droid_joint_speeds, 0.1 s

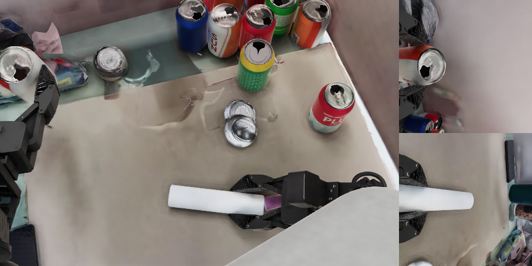R joints 23 -9 2 -108 28 4 61, 307 -77 18, 33 71 -62, 93 -36 8, 39. L joints 8 9 3 -132 8 45 -12, 535 198 264, 94 -25 -25, -26 -97 0, 62. Camera 147 35 885, 33 -9 -94, -27 -96 0

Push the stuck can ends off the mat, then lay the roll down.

[0.01, 0.01, 0.01, -0.03, 0.03, 0.03, -0.01, 1.00, 0.00, 0.00, 0.00, 0.00, 0.00, 0.00, 0.00, 0.77]
